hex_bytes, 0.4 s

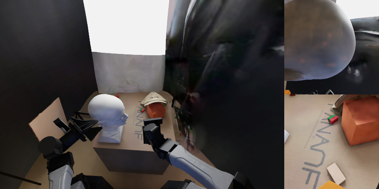R 64 690 328, -15 62 77, 98 2 17, 45. L -195 520 295, 64 -9 76, -1 -99 -10, 73. Camera 785, 2 71 70, 100 -3 0

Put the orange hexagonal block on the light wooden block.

82487D7E78177F87E9FFF80080080080080080004E
